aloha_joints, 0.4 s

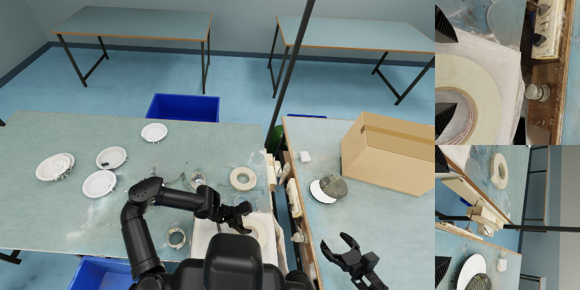R joints 35 -8 -74 -143 -33 41 68, 263 -444 141, 90 35 -27, 37 -93 1, 94. L joints 80 149 71 -122 94 32 12, 335 -113 17, 12 -66 -74, -99 -17 0, 75. Camera -65 49 1087, 65 2 -76, 6 -100 3
[1.391, 2.594, 1.240, -2.133, 1.646, 0.559, 0.214, 0.80, 0.613, -0.140, -1.284, -2.493, -0.574, 0.719, 1.182, 1.00]

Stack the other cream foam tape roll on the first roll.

[1.303, 2.519, 1.289, -2.202, 1.729, 0.609, 0.192, 0.85, 0.613, -0.140, -1.284, -2.493, -0.574, 0.719, 1.182, 1.00]
